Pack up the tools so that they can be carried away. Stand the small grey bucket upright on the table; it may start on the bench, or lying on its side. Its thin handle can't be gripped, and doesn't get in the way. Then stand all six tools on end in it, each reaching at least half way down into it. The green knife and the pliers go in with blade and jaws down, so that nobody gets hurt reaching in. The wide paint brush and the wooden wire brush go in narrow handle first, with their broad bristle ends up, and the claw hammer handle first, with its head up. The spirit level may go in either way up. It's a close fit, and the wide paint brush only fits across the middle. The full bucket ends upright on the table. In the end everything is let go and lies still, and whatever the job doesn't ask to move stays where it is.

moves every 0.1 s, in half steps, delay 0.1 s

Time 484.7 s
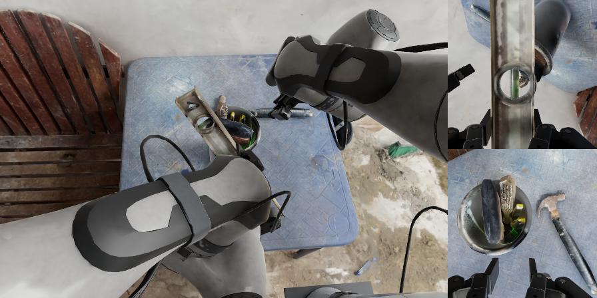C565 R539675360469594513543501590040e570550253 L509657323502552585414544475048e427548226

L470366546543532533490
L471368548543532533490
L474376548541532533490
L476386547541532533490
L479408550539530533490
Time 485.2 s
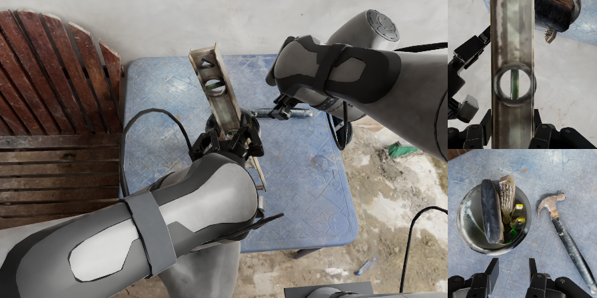C565 R539675361469594514543501590040e570550253 L509636332516531594406532505048e419548219

L482430546538528532490
L485454535530520525490
L490470533525518521490
L494478531523516517490
L496484530520514516490
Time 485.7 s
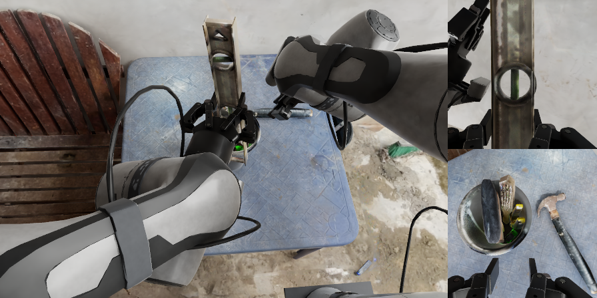C565 R539675361469594514543501590040e570550253 L509627339529516594405515526048e417548218

L494486531518512513490
L494486526515508510490
L497484527515506507490
L497482529516506509490
L501480531518508508490
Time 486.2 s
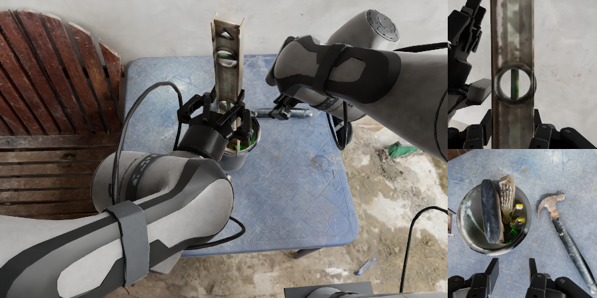C565 R539675361469594514543501590040e570550253 L508627342536512593407507535048e418548220

L498480530517506507490
L498480526515502506490
L498480522511500503490
L498478517510498501490
L497476515510498501490
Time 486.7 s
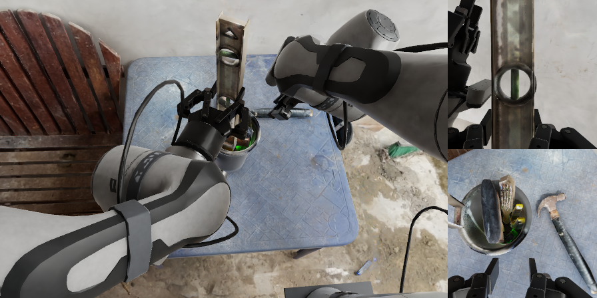C565 R539675361469594514543501590040e570550253 L509628344539510591408503539048e419548221

L497476515510498501490
L496478514510498501490
L497482511507498501490
L499488507
L501494502
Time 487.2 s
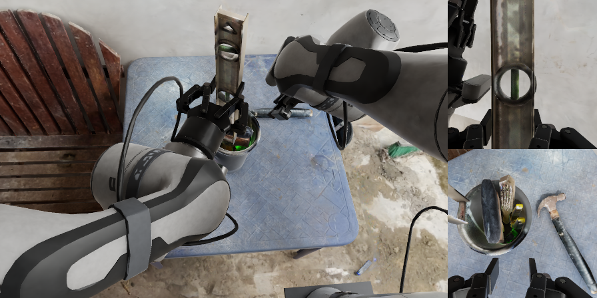C565 R539675361469594514543501590040e570550253 L508625346539507592408502539048e419548222

hold
hold
hold
hold
hold
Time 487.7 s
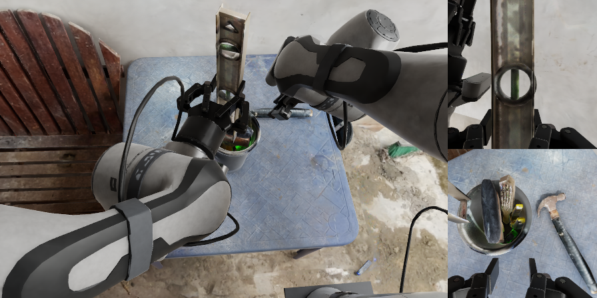C565 R539675361469594514543501590040e570550253 L509625346539506592408501539048e420548221

hold
R499502503498506501509 L498504501
R500506504496510502509 L498508501
R500514513492524502517 L499516503
R498522522489536504509 L500524504
R497528529484546504518 L503530510
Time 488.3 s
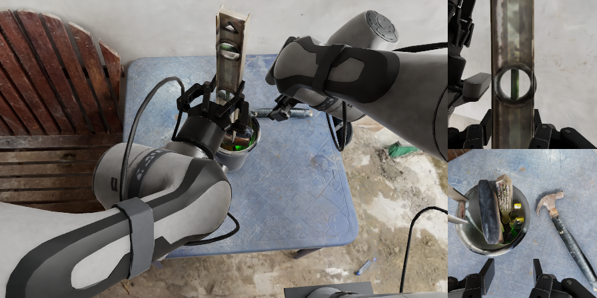C565 R540676361470594514548503588054e570550254 L509626347538506592408501538048e420548222

R497532536482550505510 L505532513
R495532541480552504509 L506536511
R494534544480554504500 L505538509
R494534544480554504500 L506540506
R497534545479554503500 L505542504
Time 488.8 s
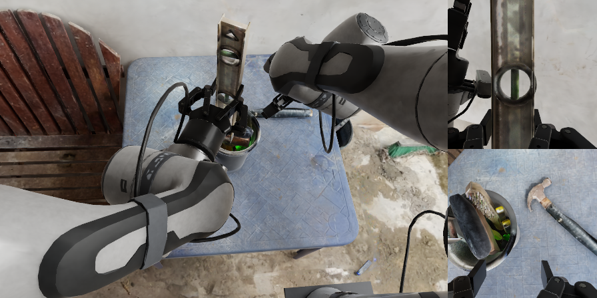C565 R539681365470595513572513568068e569552261 L509632348538506592408499538048e424548226

R499536544479554503500 L503550501
R502536545479554503500 L502556499
R503538544479554503500 L500566500
R503538544478552501500 L497572499
R503538544478552501500 L496576500
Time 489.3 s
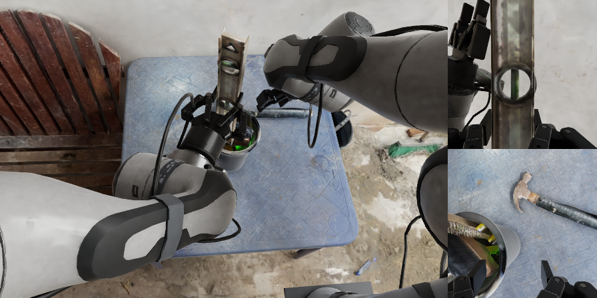C565 R539688370471595511590523537068e568555269 L509640349538506592408499538048e429549233

R503538544478552501500 L495578498
R502540542479554503500 L495578498
R502540542479554503500 L496578500
R501544540479554503500 L496576500
R500546541477554504500 L496576500
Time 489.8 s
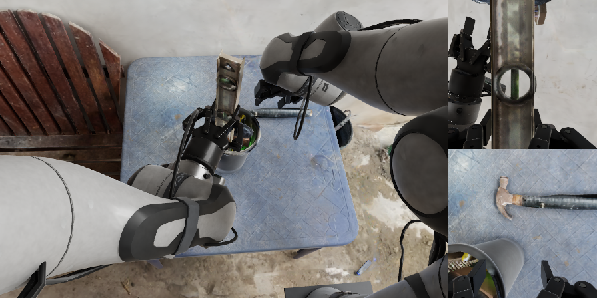C565 R539695376472596509596528502068e567560278 L509654350538506592408499538048e436551242

R500550541477554504500 L496576500
R497554540477554504500 L496576502
R497556540476554506500 L497576504
R494556540476554506500 L498576505
R494556540476554506500 L499576507
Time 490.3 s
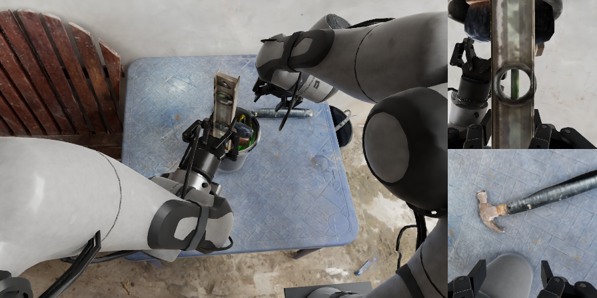C565 R540704382473596507591527468068e564566287 L508667350538506592408499538048e444556251

R493556538476556506500 L498578508
R493556538475556509500 L497568506
R492556536475556509500 L497560506
R493556538475554509500 L498540505e534526520
R493556538474554507500 L497522504e525514504
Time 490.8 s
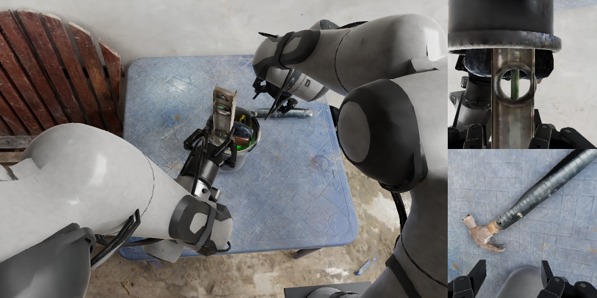C565 R540714388472596505573525436068e562574295 L508679351538507592408499538048e451562260

R491556537474554507500 L496508502
R491556537475554509500
R491556537475554509500 L496494500
R492556536475556509500 L494494501
R493556538475556509500 L496494500
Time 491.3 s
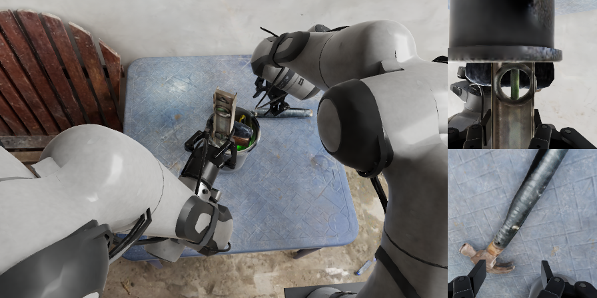C565 R539724394471595503546518413068e560583302 L508682351539507592408500539048e454564261

R492552536475552509500 L497496499
R492540527481538506500 L497496499e513498486
R491534525482534505500 L496496497e513498486
R491530521483530507500 L498498496
R490526519483528507500 L498500496
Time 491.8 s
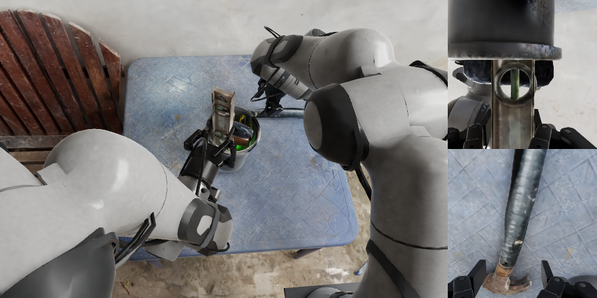C565 R539732398469595503521510403068e559592307 L508681351539506592408501539048e455564260

R493524515485524506500 L495502498
R495518512487520505500 L493502499
R494516510489518506500 L493502499
R493516508489518506500 L496502497
R493516508488518507500 Le511500487
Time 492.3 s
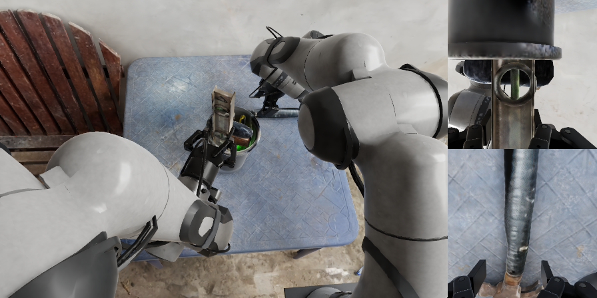C565 R539736401468595503508505400068e558597309 L508681351539506592408501539048e456564259

R493514508489516504500 Le513500486
R494510506489512506500
R493506504491508505500
R494502501493504504500
R496500500493504504500 L497498504
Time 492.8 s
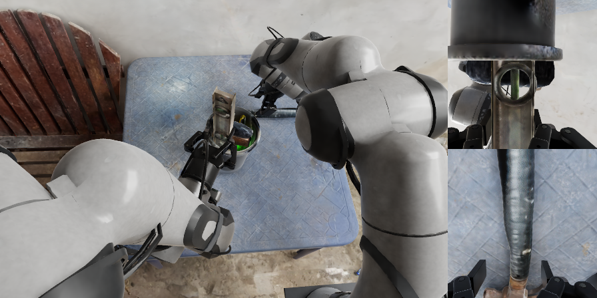C565 R539738402467594503501503400068e558599310 L508681351539506592408501539048e457564257

R495500498493504504500 L497498504
R495500498493502504500
R495502498495502503500
R497502499
hold
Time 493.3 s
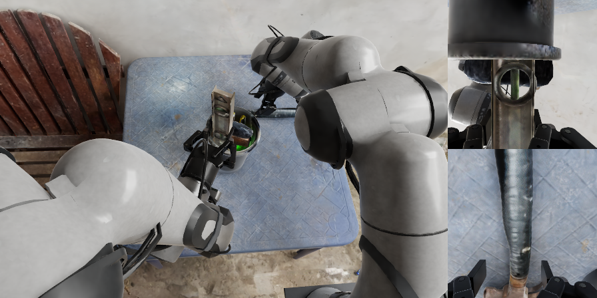C565 R538737402466594501500501400068e558600310 L507681351538506592408501538048e457564257

hold
hold
hold
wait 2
R499506498 L500500500501500502514
R499516498 L500500500501500502510
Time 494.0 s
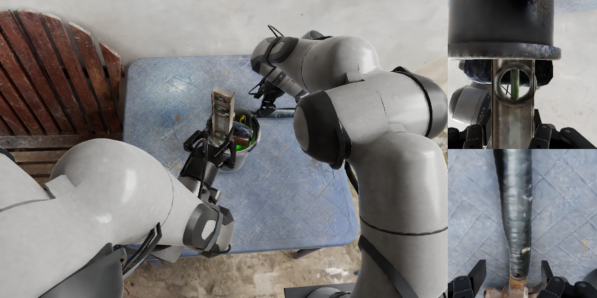C565 R538738402466594500499500400068e558600311 L507681351538506592408501538048e457564257

R495534496 L500500500501500502510
R494552497
R492556498 L500502491
R492556502 L498502483
R492542507 L487498464e501490477
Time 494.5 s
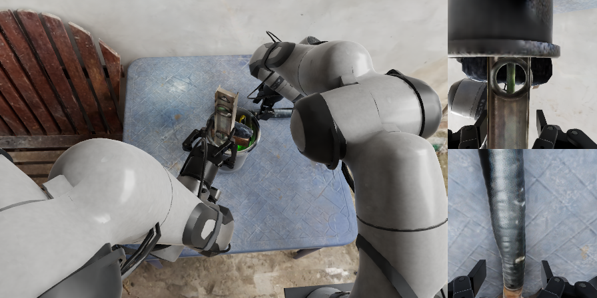C565 R538744400466594498499498400068e557603312 L507681351538506592408501538058e457563257

R494528510505498502500 L480494447e496482468
R495514512507498501500 L481492453
R496506514507498501500 L479488450
R495502512507498501500 L478484455
R497502511507498501500 L475482459
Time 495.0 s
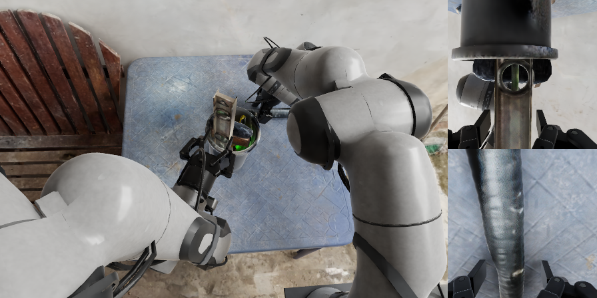C565 R537748400466594498499497400068e557607313 L506681344539508592408500539058e456561253

R496502509505498502500 L477484462
R497504506505498502500 L483484468
R498504505 L486486474
R500502504 L488488474
L489488476
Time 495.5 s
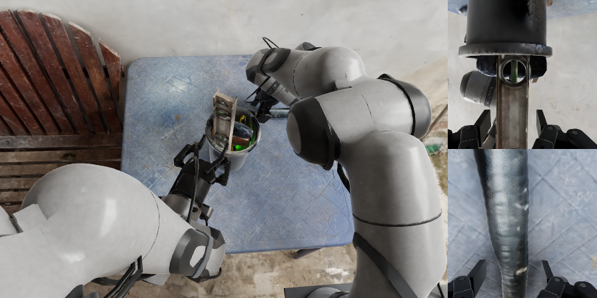C565 R536748401466594499499499400068e557607313 L503679339539508592408500539058e454559250

L490488474
L491488475
R500498500500500500460 L493490479
R497498499500500500460 L496490484e505498488
R497498499500500500460 L499492489
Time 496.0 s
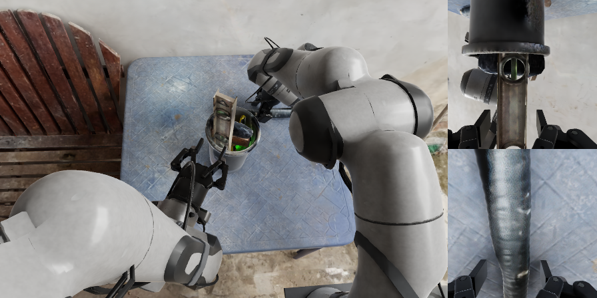C565 R537749401466594500500500400061e558608313 L501679337539508592408500539058e453558249

R497498499500500500460 L498492492
R499498498500500500460 L497494495
R502498499500500500462 L495496496
R502498499500500500463 L495496498
R502498499500500500463 L496498497
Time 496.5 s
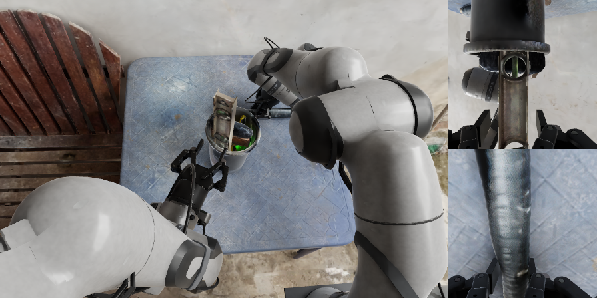C565 R537749401465594500500500400038e558608313 L501678336538507592408500539058e453558248

hold
hold
hold
hold
hold
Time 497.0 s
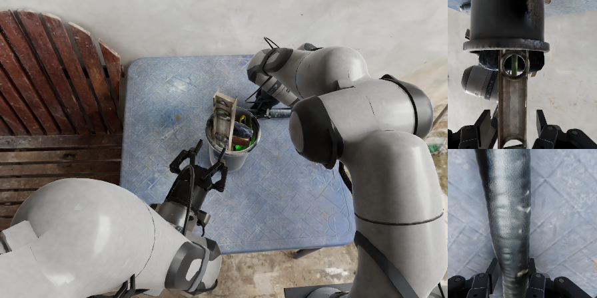C565 R537748401465594500500500400038e558607313 L501677335538506592408500538058e453558247

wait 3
R502488499
R502476499
R501444497
R501410497
R501366493
R500330487
R499356478
R499346469496500500490
R501344461494502501490
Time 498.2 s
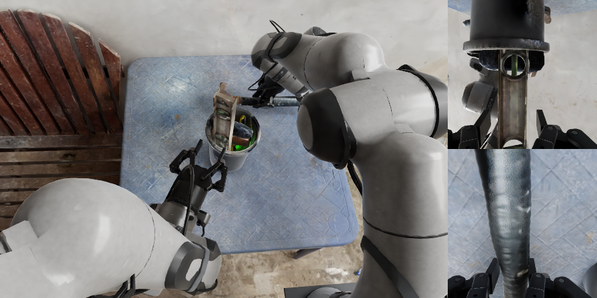C565 R537732404464593503500504400038e558596309 L501677335538506592408500538058e453558247

R504334457493502499490
R504366461492502498490
R504356461492502498490
R504350457493502499490
R506336456494502501490
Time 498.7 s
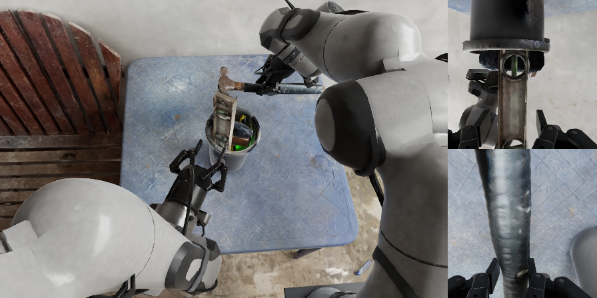C565 R537710403461592504500504400038e560582301 L501678335538506592408500538058e453558247

R506324444496504505490
R506360449497504504490
R507360437497504506490
R508362423497506511490
R508350414500508516490
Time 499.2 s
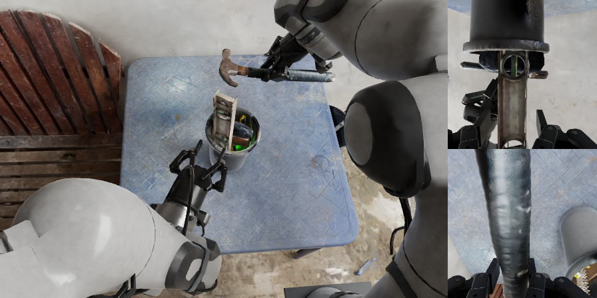C565 R537687398457590505499505400038e563569290 L501678335538506592408500538058e453558247

R508376427498508513490
R504364425501508518490
R501354422501508522490
R499340419503508526490
R499368432502506520490
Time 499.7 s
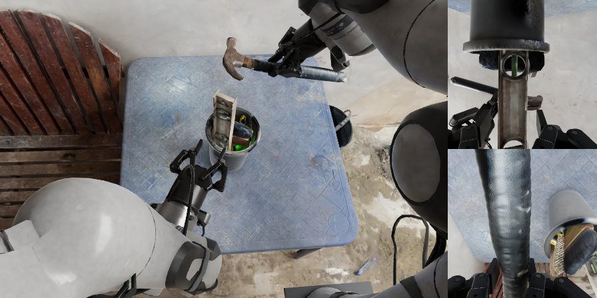C565 R538668389450586508495507400038e568558275 L501678335538506592408500538058e453558248

R501360431504506520490
R497356428505506522490
R495342425505508527490
R496372438504506523490
R497382431505508527490
